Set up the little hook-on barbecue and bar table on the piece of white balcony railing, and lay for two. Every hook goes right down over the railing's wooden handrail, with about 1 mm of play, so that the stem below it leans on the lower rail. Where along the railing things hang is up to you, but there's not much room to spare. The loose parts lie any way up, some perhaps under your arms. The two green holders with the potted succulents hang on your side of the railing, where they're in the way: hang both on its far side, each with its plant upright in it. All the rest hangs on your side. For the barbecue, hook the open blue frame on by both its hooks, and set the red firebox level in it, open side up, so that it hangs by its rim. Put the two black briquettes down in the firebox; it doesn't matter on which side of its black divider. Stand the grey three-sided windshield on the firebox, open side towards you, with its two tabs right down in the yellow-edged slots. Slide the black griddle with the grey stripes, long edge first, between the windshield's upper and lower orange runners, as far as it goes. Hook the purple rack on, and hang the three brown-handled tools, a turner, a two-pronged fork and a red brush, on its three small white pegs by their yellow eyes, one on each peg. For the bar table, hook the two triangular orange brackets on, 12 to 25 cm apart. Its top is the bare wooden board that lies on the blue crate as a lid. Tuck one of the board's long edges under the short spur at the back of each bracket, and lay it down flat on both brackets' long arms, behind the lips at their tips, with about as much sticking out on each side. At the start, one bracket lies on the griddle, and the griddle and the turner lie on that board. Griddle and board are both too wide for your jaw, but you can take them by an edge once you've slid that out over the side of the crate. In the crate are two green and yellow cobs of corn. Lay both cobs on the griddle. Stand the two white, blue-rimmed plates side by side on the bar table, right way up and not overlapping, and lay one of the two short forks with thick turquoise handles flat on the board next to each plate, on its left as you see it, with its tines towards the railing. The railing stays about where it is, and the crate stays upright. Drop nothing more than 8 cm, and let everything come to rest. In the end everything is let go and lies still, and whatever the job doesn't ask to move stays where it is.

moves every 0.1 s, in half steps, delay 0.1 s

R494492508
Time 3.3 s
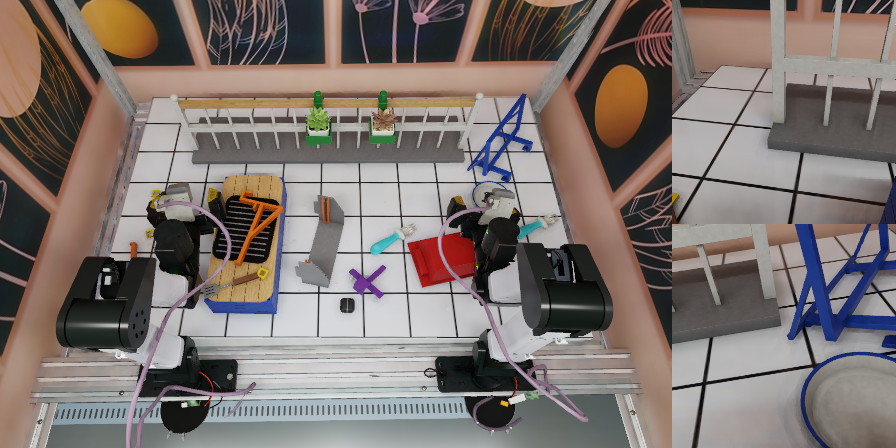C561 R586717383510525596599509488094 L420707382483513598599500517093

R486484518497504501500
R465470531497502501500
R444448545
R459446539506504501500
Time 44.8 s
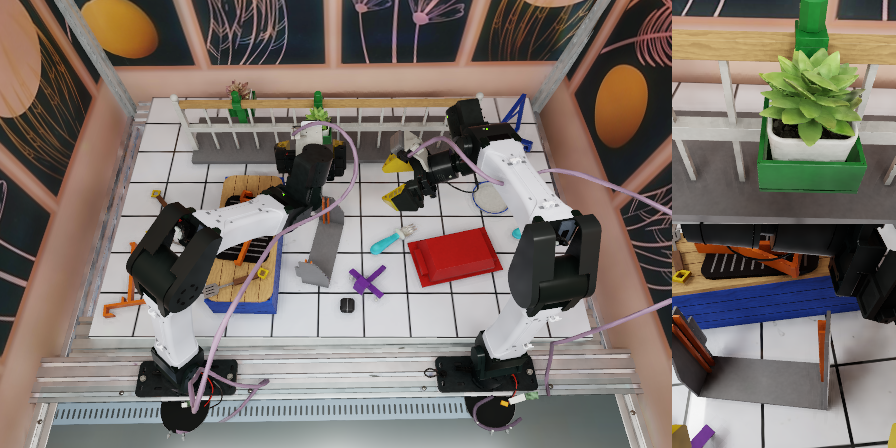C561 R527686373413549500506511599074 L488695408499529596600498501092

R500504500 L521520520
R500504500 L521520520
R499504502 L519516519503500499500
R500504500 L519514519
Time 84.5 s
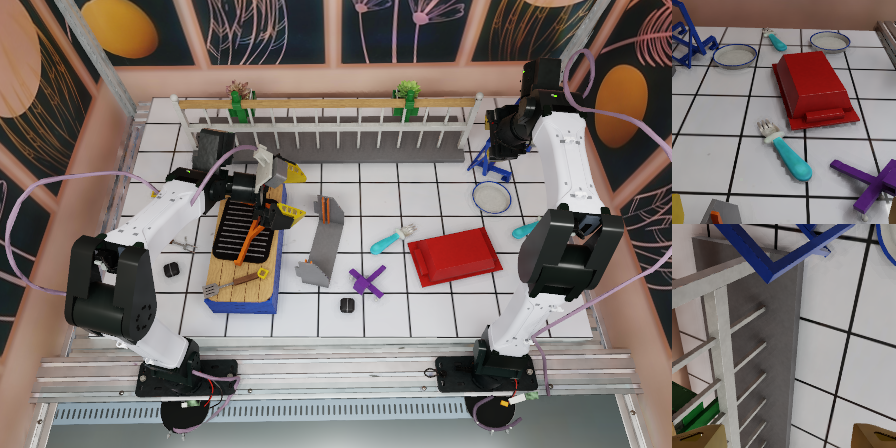C561 R584688403488587548507549413047 L489686367596529502502500400073

R520522484471534546500
R519522485471534546500
R516522486471534546500
R517524493472534548500
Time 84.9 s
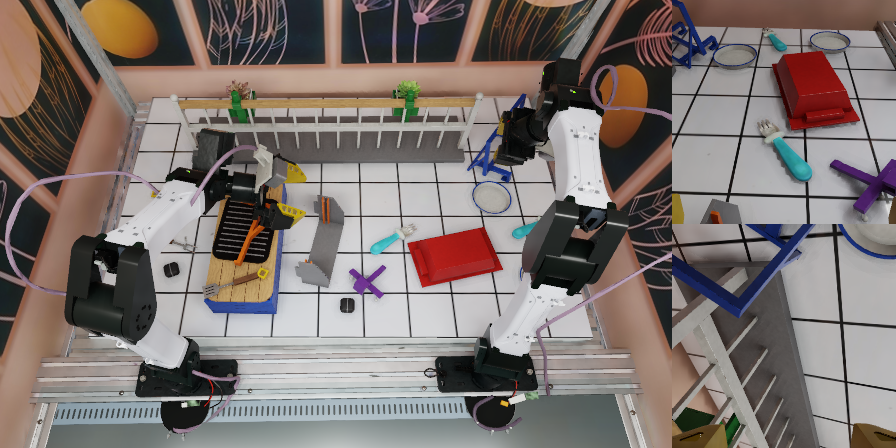C561 R590689401480589542480538410047 L489686367596529502502500400073

R518526501472534548500
R520534513474532549500
R523540521474532549500
R520548527475528546500
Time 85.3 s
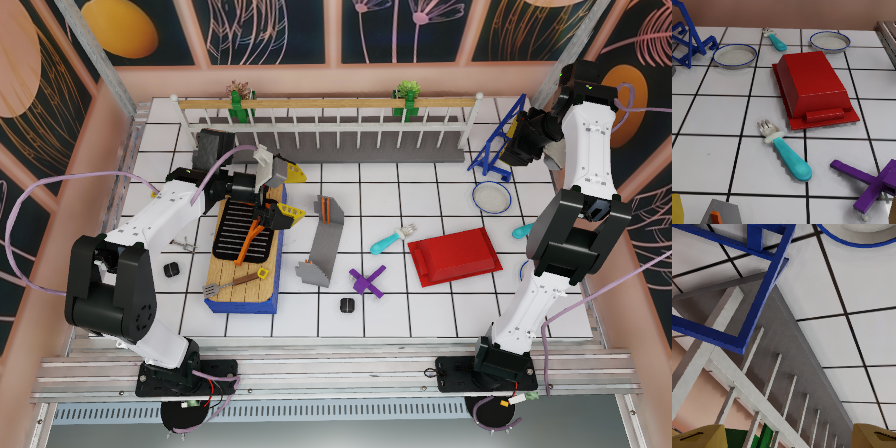C561 R595692403472588539459525412047 L489686367596529502502500400073

R515548526478524541500
R509544521481518535500
R505536516486514531500
R503532511487510525500
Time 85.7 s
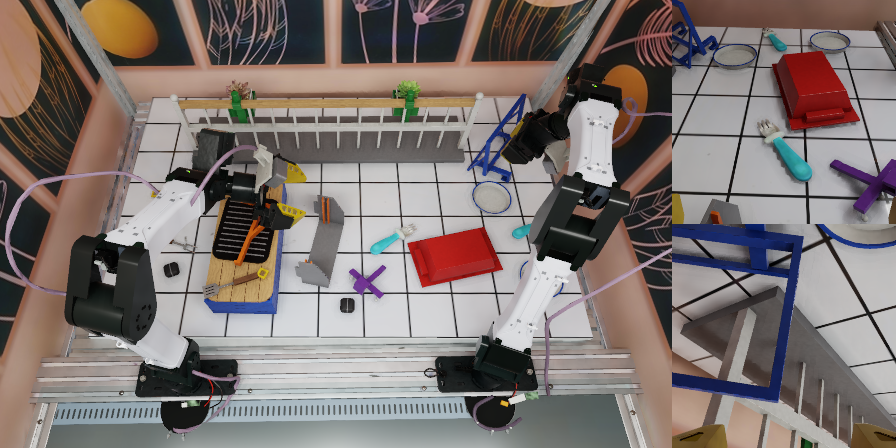C561 R599698409465586537446513417047 L489686367596529502502500400073

R502530505487508520500
R502530505488506518500
R501530503487504516500
R502532501487504516500
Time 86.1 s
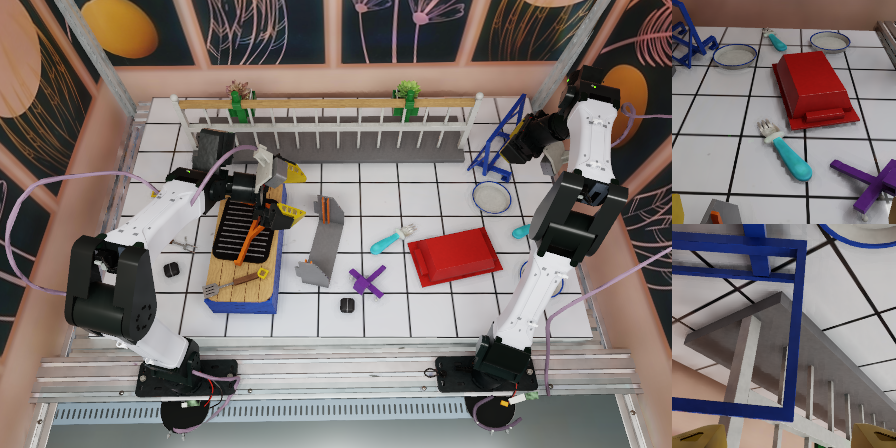C561 R599700410463586536443510419047 L489686367596529502502500400073

R502534501488504514500
R502532496488504514500
R502528496488504514500
R502526496491502513500
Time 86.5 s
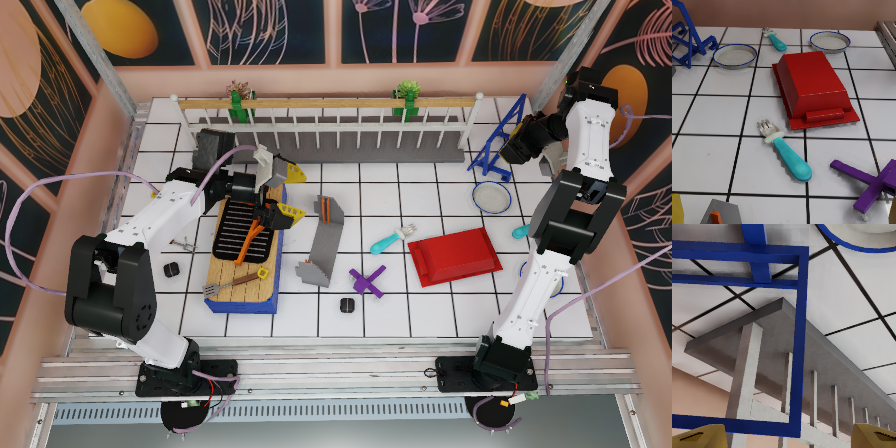C561 R600702411463586535442508419047 L489686367596529502502500400073

R502524496491502513500
R502522496491502513500
R502522496491502513500
R502522496491502513500
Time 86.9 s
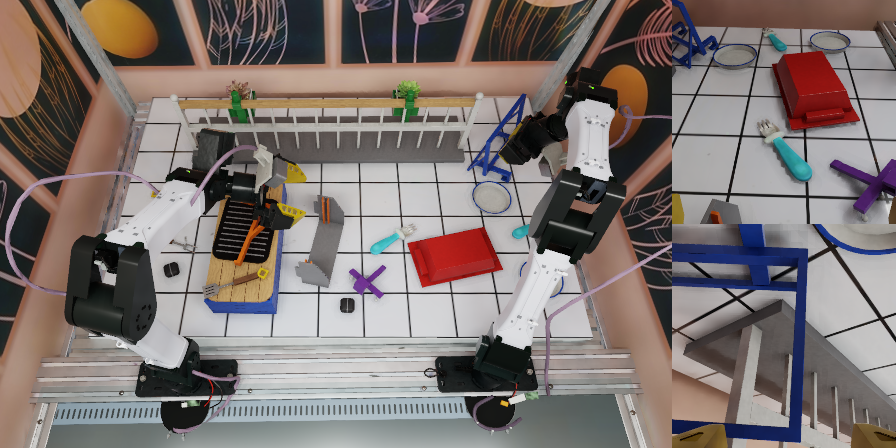C561 R600703411462586535441507419047 L489686367596529502502500400073

R499518493492502511500
R495508493494500508500
R494498494
R495496497
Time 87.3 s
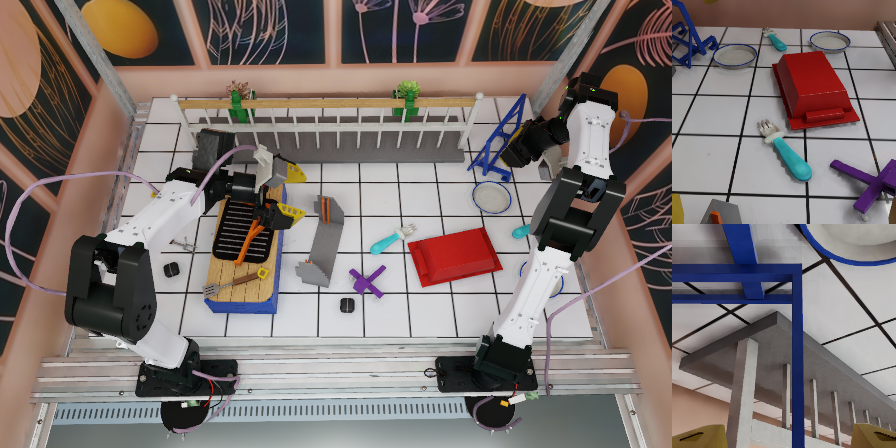C561 R601706411459585532440502420047 L489686367596529502502500400073

hold
hold
hold
hold
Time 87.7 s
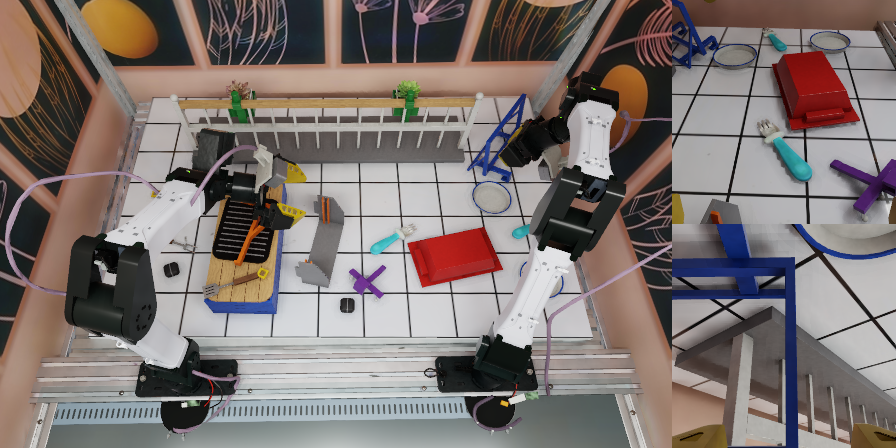C561 R600705411458585532440500420047 L489686367596529502502500400073

hold
R487516507
R473530513
R468544517
R464550521
R470538527506502497500
R482532525507504495500
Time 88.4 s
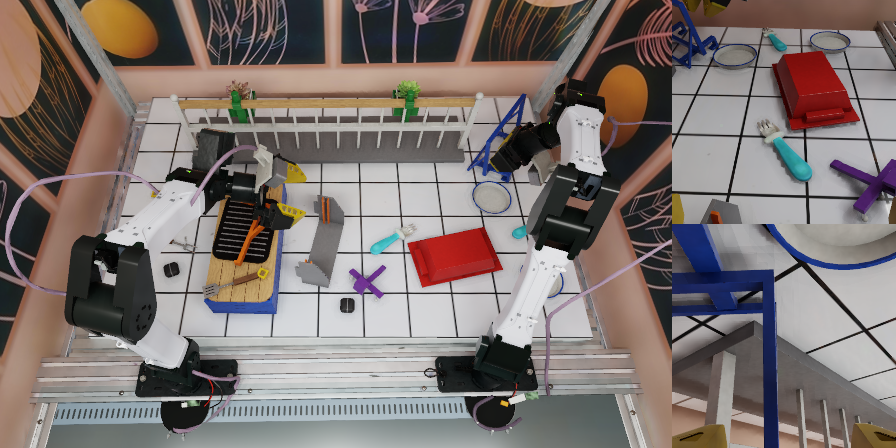C561 R596711411456585529441497420047 L489686367596529502502500400074

R491528520506504497500
R496524516505504496500
R497520514505502496500
R493526512
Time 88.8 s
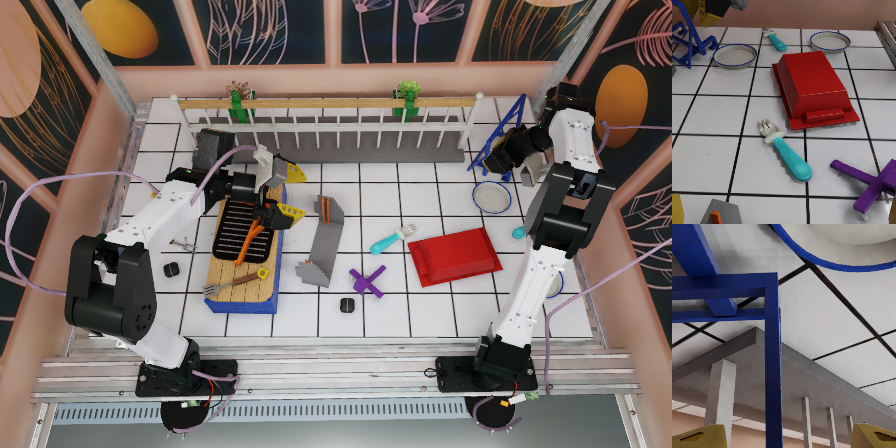C561 R594715413457585531439498420047 L489686367596529502502500400074

R493530510
R492528507
R495526509
R496524512
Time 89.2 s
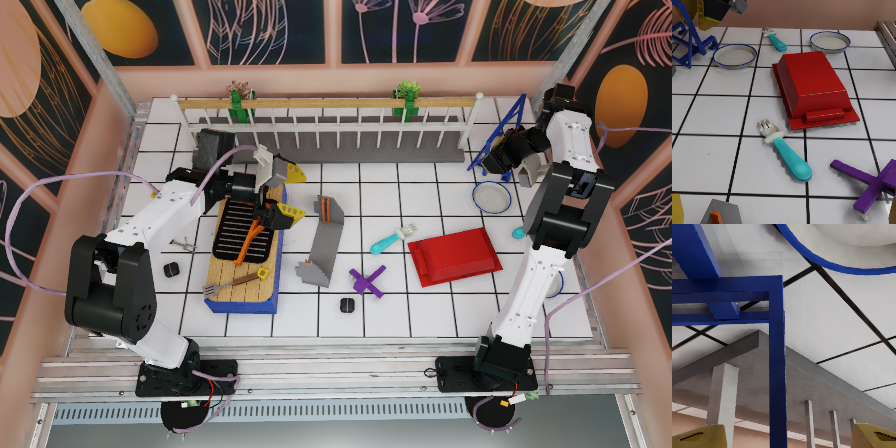C561 R594716414457585531439498421047 L489686367596529502502500400074

R496520512
R496516512
R497510510505502496500
R499506511505502496500
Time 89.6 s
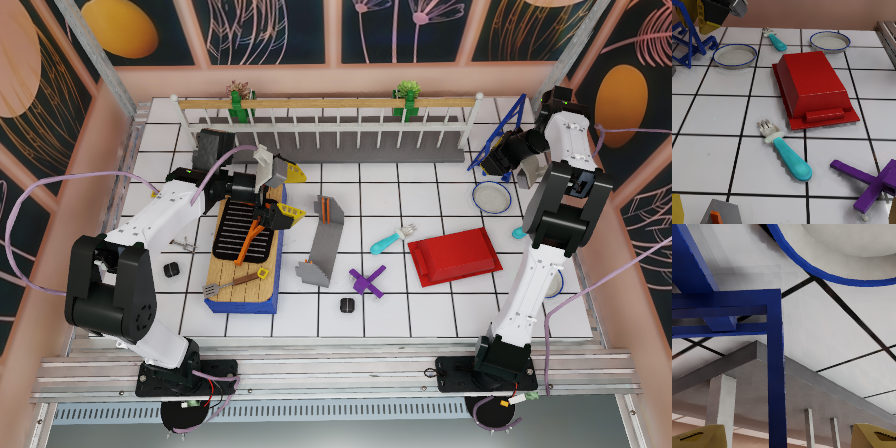C561 R594718414456585530439497421047 L489686367596529502502500400074

R497506510505500496500
R496506507
R498506504
R499506502
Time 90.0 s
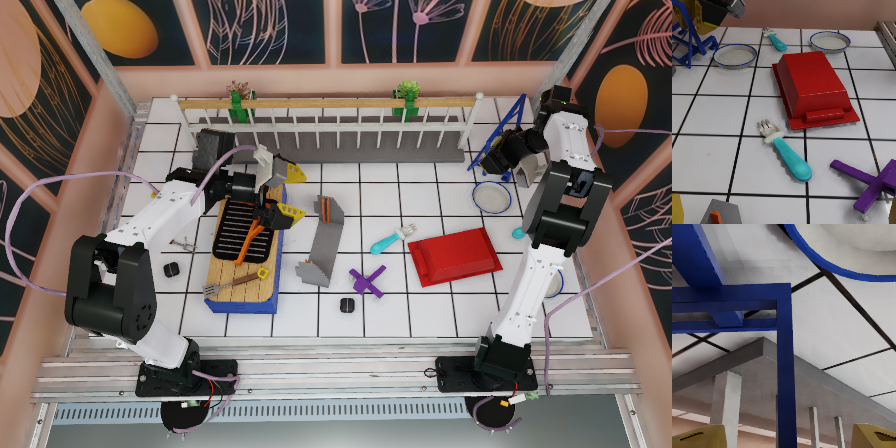C561 R593719415457584532439499421047 L489686367596529502502500400074

hold
hold
R503496499
R501496498
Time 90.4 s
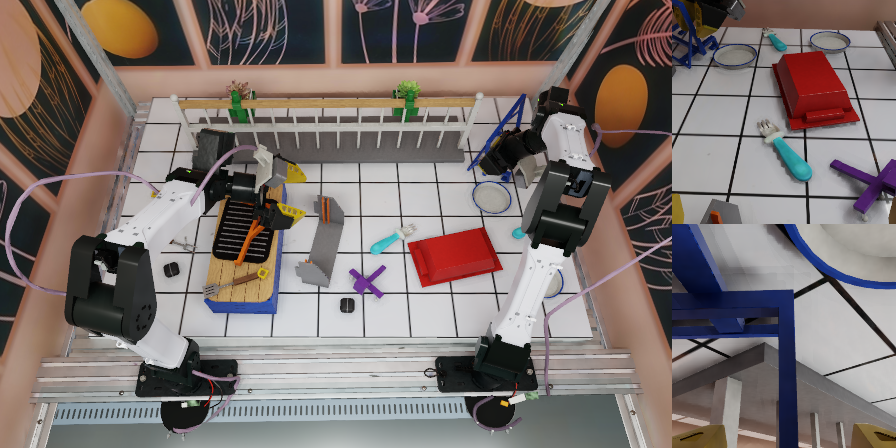C561 R593720415458585532439500421047 L489686367596529502502500400074

R499496497
R500494500
R500494500
R500494500
R500494500
R500494500
R500494500
R500494500
R500494500
R500494500
R500494500
R500494500
R500494500
R500494500502500501460
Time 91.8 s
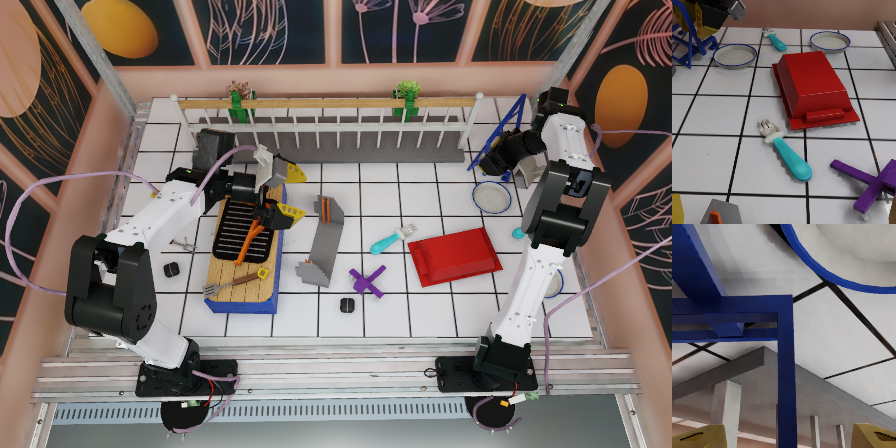C561 R593720415458585532439499421047 L489686367596529502502500400074

R500494500502500501460
R500494500502500501474
R500494500500500500494
R500496500500500500495
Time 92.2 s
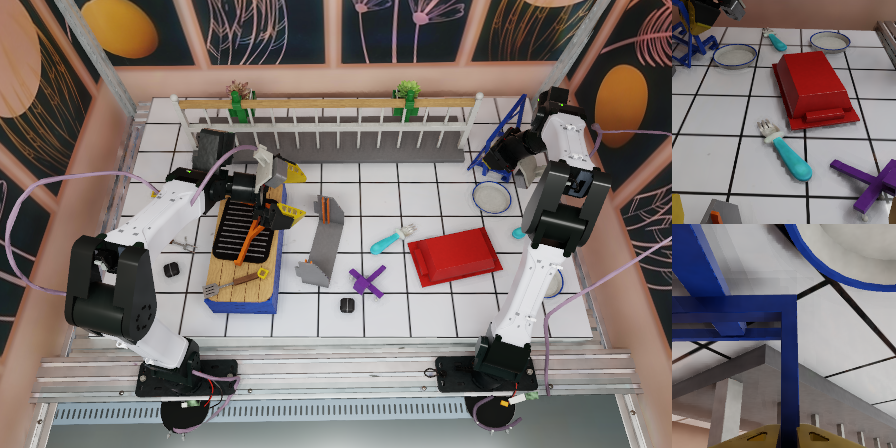C561 R594720415458585532439500421006 L489686367596529502502500400074

R500496500502500501495
hold
hold
hold
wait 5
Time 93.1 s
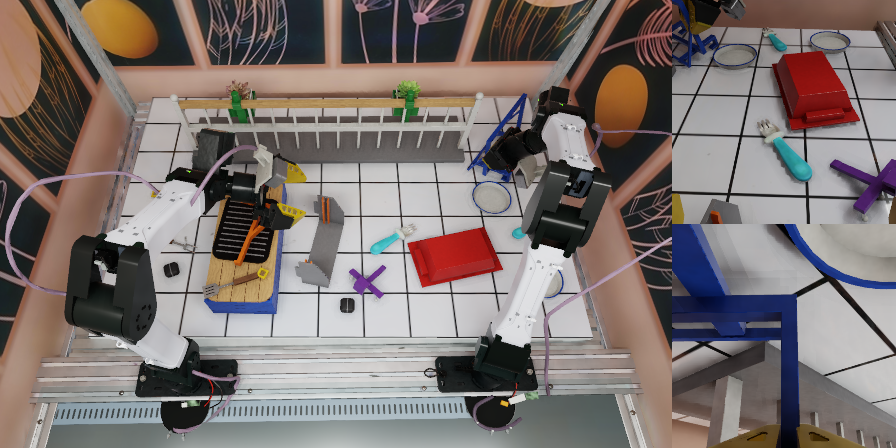C561 R593719415458585532439500421006 L488686367596529502502500400074

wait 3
R499484497498500499495 L491508504494492506500
R500466496 L480514507492484511500
R504436493501502494495 L467520507485476515500
R508408493506502489495 L454522505479470518500
R509416496508502489495 L460512499482474513500
R513422484508500481495 L454500498484472514500
